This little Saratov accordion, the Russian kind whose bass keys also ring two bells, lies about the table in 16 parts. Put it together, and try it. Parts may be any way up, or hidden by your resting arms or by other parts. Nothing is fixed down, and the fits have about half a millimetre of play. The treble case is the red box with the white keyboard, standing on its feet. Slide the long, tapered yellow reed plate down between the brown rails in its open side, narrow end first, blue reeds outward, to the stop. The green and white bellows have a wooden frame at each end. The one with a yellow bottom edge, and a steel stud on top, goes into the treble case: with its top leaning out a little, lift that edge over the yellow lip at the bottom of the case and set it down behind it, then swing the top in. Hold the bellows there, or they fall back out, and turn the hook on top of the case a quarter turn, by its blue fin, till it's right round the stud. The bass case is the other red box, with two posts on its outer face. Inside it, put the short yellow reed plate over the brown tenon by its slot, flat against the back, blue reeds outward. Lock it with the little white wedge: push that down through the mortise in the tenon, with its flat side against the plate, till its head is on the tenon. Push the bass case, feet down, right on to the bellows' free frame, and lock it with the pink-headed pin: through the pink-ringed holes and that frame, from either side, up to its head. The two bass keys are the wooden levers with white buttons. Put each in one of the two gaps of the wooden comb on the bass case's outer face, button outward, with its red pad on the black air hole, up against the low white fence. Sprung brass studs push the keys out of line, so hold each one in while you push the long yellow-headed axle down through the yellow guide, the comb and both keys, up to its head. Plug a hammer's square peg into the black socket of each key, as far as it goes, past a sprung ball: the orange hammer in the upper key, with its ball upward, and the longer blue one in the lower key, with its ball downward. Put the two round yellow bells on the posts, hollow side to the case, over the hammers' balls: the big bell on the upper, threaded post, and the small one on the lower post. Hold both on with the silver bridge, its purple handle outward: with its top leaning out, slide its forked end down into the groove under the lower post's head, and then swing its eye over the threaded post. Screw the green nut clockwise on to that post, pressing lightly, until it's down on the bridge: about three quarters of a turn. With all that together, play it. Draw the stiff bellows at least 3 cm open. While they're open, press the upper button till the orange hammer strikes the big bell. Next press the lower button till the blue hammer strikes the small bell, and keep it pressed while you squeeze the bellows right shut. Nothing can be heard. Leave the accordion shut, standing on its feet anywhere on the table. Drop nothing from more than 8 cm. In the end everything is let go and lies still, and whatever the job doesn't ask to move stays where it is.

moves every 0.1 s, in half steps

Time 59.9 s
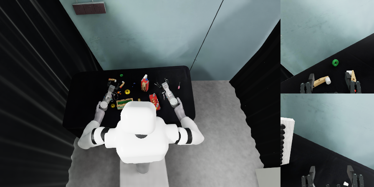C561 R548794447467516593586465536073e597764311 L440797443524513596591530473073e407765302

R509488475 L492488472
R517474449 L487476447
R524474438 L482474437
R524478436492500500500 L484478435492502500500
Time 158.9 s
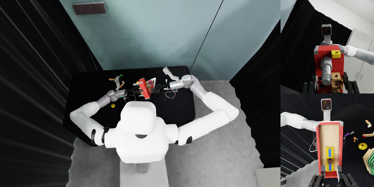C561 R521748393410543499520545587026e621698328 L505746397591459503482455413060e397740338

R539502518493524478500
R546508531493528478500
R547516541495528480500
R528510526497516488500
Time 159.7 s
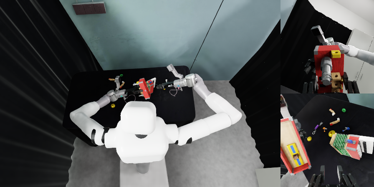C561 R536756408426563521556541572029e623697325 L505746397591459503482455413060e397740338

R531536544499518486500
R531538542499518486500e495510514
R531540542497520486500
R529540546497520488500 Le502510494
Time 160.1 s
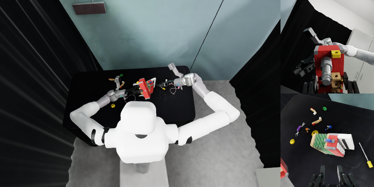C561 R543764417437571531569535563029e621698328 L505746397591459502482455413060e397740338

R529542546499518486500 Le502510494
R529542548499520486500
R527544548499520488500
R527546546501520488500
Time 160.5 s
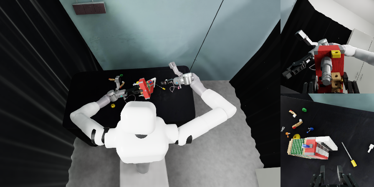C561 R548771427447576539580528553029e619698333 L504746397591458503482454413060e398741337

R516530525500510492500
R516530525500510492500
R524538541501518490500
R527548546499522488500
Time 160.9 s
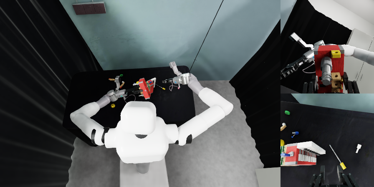C561 R554779436460579546588521542029e616700338 L505746397591459503482455413060e398741337

R525550545499520488500
R523550547501520488500e478526533
R523550543501520490500e478530531
R519550543504522492500
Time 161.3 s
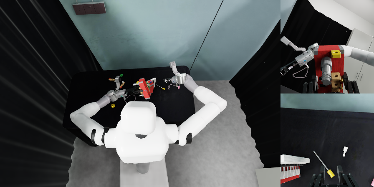C561 R560789446474581553595512528029e611704345 L505746397591459503482455413060e398741337

R521552545503524490500
R516546537501520490500
R512542533503520490500
R510538531506522492500
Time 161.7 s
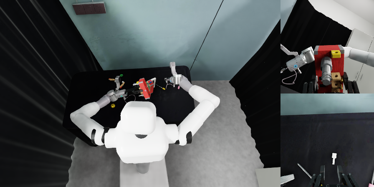C561 R564798454490581558599504512029e605709352 L505746397591459503482455413060e398741337

R505536524504518494500
R503524516502510496500 Le502510494
R501520512500506498500 Le502510494
R501520510500506498500
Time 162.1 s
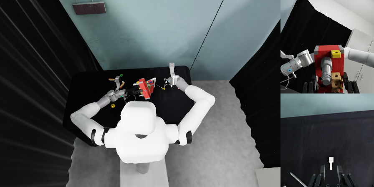C561 R565803457497580560600501504029e601713355 L505746397591459503482454413060e398742337

R498518508502506498500
R498516506502506500500
R498514506
R500514506500504500500
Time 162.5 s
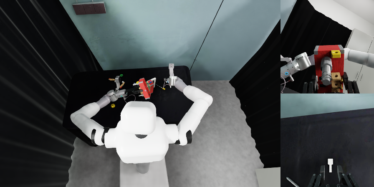C561 R565807459500580560600500500029e598715356 L504746397591458503482455413060e398742337

R498512506
R498512506500504498500
R498508504
R496502500
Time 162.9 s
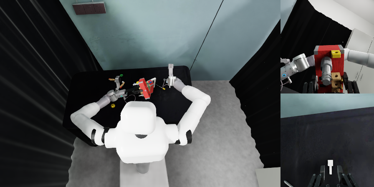C561 R565809460502580560600499498029e596716358 L505746397591459503482455413060e398742336

hold
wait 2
R500514508
R501526514
R499526512
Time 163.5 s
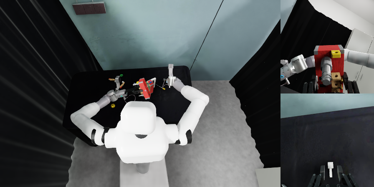C561 R565811461502579561600499498029e594718359 L505746397591459503482455413060e398742336

R499522510
R501520510
R500518508
R500512504
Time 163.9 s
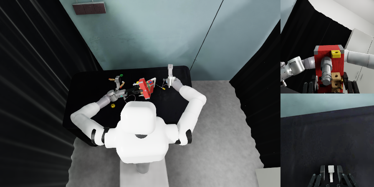C561 R565814463502579561600499498029e591720360 L505746397591459503482455413060e398742336

R500510506
R500512508
R500514508
R500514504
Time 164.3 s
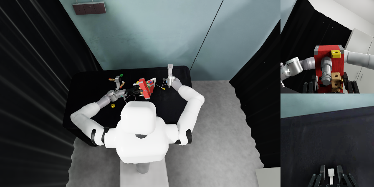C561 R566816465502579561600500497029e589722361 L505746397591459503482455413060e398742336

R500508500500498500487
R498504498500498500487
R500504498500500500491
R502504498
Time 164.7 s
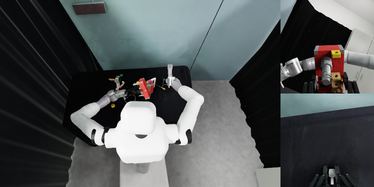C561 R565817465501579561600500498016e589722361 L505746397591459503482455413060e398742336

hold
hold
hold
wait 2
R500502500500500500484
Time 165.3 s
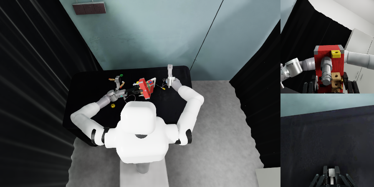C561 R565817465501579561600500498015e589722361 L505746397591459503482455413060e398742336

R500502500500500500484
R500500500500500500488
R500500500500500500488
R500500500500500500488
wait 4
R498468498502494506490
R496436494505488510490
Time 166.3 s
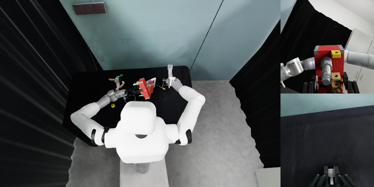C561 R564814464498579561600502501013e592720359 L505746397591459503482455413060e398742336

R493414482511482517490
R482412469513478523490
R477414453514476525490
R471408448514476527490
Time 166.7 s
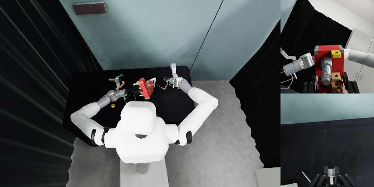C561 R560798456475572565597517519013e607713349 L505746397591459503482455413060e398742336

R468408442514476527490
R468408440516476527490e560488424
R466412438516478527490e552494425
R464418434514478527490
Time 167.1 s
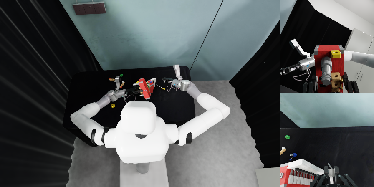C561 R552781443450557565587533538013e618709335 L505746397591459503482455413060e398742336

R462420432514478527490
R464418434514478527490
R464418436516478525490
R462420436516478525490
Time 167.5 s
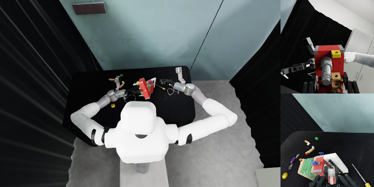C561 R543765429430540559571544555013e623707324 L505746397591459503482455413060e398742336

R460422434516478527490
R460426434516478527490
R458432434516478525490
R456432435516478525490
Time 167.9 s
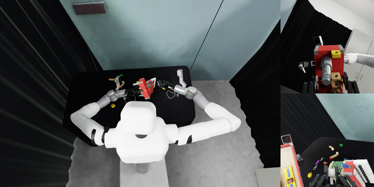C561 R534750415415518549551549571013e626707318 L505746397591459503482455413060e398742336

R452436435516478527490
R452440437516478527490
R453454445516478525490
R453464455513480523490
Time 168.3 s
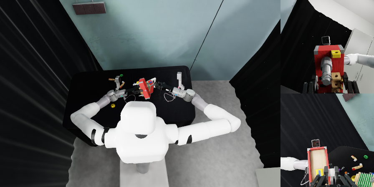C561 R524739403407496536530547583013e625708318 L505746397591459503482455413060e398742336

R466480470507486516490
R467496484507490512490
R461504490509492512490
R461510490505492510490e486530531
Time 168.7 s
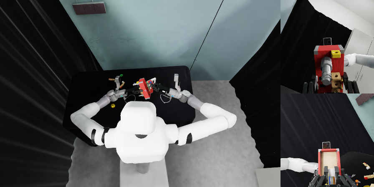C561 R517738399405485529520544587013e623710324 L505746397591459503482455413060e398742336

R470510494502494504490e491524519
R478508499
R480506501
R482504501
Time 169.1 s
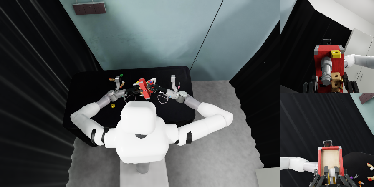C561 R513740399405484527518544588013e622714327 L505746397591459503482455413060e398742336

R484504499
R486504499
R484506499
R484506499
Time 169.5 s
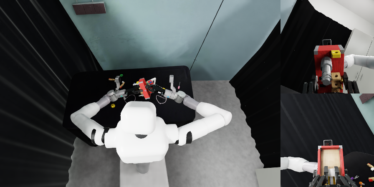C561 R510741399405484527518544588013e621715328 L505746397591459503482455413060e398742336

R490502499
hold
hold
hold
R498502498498500500490
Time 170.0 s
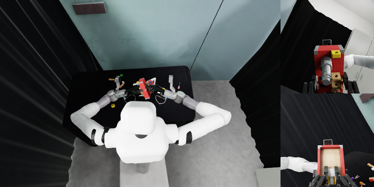C561 R509741399405484527518544588013e621715329 L505746397591459503482455413060e398742336

R498504496494500498490
R500508494
R504506496
R506508496
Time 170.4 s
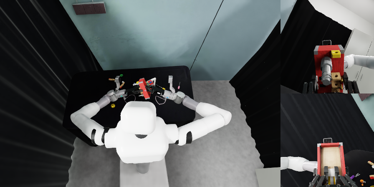C561 R509742398405485527518546587013e621715329 L505746397591459503482455413060e398742336

R506508494
R504506494
R502502494
R502502496
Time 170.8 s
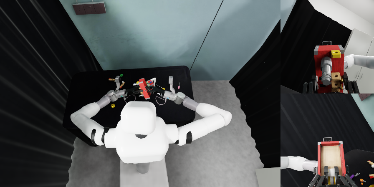C561 R510743397405485527518546587013e621715328 L505746397591459502482455413060e398742336

R502504500
R502506502
R500506504
R500504498
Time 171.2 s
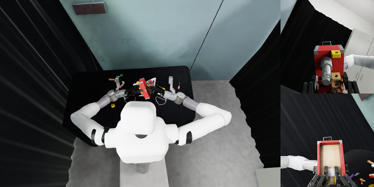C561 R510743397405485527518546587013e621715328 L505746397591459503482454413060e398742336

R502506494
R505510490
R505514490
R504510492
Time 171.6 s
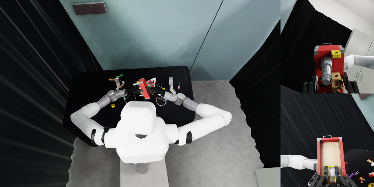C561 R510745396405485527518546587013e621715328 L505746397591459503482454413060e398742336

R504510494
R506514492
R506512492
R506512492
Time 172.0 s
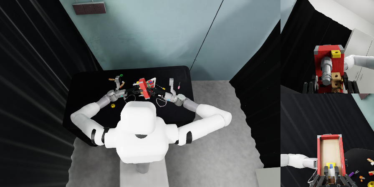C561 R511747395405485527518546587013e621716327 L505746397591459503482454413060e398742336

R506514492
R506512494
R504508496
R502508496
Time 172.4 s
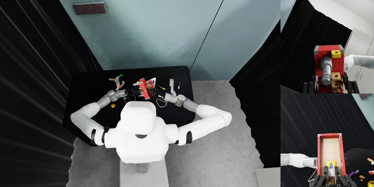C561 R512747395405485527518546587013e621716327 L505746396591459502482454413060e398742336

R502508498
R502508498
R502508498
R502508498
R502506498
R502506498
R500504500
R500500502498498496490
R500500500498498496514
R500500500500500498507
R500500500500500500505
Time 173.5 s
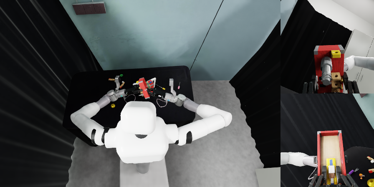C561 R511748395405487527518546587021e622715327 L504745397591458503482455413060e398742336

L502504496
L502504496
L502504496
R522500495 L500504496
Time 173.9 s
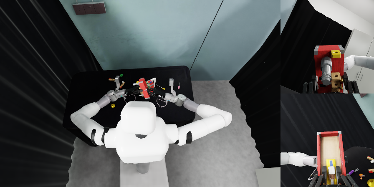C561 R512747394404486526517546587021e622715326 L504745397591458503482455413060e398742336

R543504487
R557510489
R555510489
R540512500491512488509 L472504502509492510490
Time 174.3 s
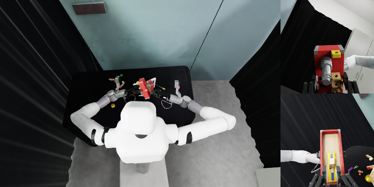C561 R520748391404486526517546587021e624713322 L504746397591459503482455413060e398742336

R525512509483522479509 L444508505515480519490
R521506511485522479506 L435524516517476521490
R527508514485520481500 L443538515515478521490
R521506513489514487500 L463532514509484515490
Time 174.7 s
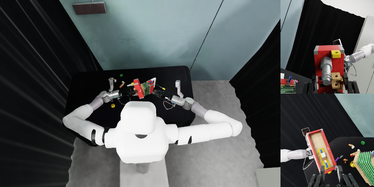C561 R526753394410506542539553575029e627708311 L493752399595473513503464407060e389736329

R523506515491512488500 L471540514509486512490
R531514520489516487500 L475554518513484513490
R535514524489516487500 L471566520509484515490
R535514524489514487500 L475564522509484513490e503518488
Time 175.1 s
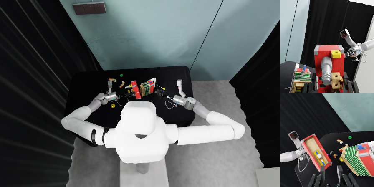C561 R532757398416519550551555566029e628706307 L487762402596481521515473405060e388737327

R540518528489516485500 L479568523511484515490e507522490
R542520528489516485500 L483568523511484513490
R525508517496510492500 L491540517506490508490
R529510520495510490500 L499542516506490508490
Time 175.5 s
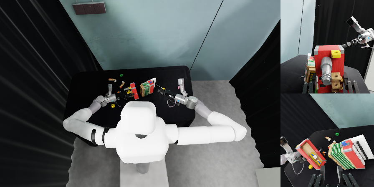C561 R539761402423530556562554557029e628705305 L484774406595488529526481405060e390740326

R542522528489514487500 L501558522511486511490
R550524533489516485500 L501572522509484513490
R531512522496510492500 L503544512504490508490
R533514524494510492500 L511538513507490510490
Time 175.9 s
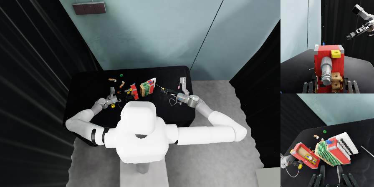C561 R547766407431541560571553547029e628705304 L485785410593494537536489407060e393744327

R548528531489514487500 L517550521511486513490
R550528537489516485500 L519558519511484513490
R548528537489516485500 L529540518506490508490
R550528537489514485500 L537522520504494504490
